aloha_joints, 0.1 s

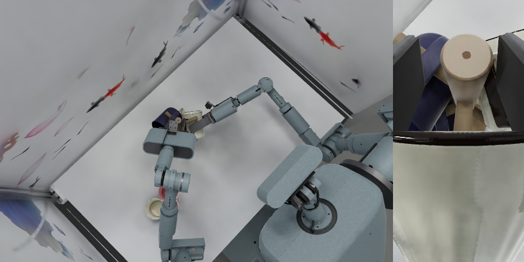R joints 148 -94 -86 -83 64 80 -3, 491 -28 198, 30 90 -31, 20 -37 -90, 88. L joints -155 -99 134 -117 -15 96 -2, 526 23 307, 41 -57 -72, -81 -59 1, 39. Camera 277 179 1443, 15 -16 -98, -71 -70 0
[-2.698, -1.735, 2.333, -2.043, -0.264, 1.670, -0.029, 0.44, 2.583, -1.646, -1.498, -1.449, 1.114, 1.388, -0.057, 1.00]

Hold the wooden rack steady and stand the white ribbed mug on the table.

[-2.697, -1.735, 2.335, -2.040, -0.263, 1.666, -0.027, 0.42, 2.583, -1.649, -1.501, -1.446, 1.111, 1.381, -0.056, 0.99]
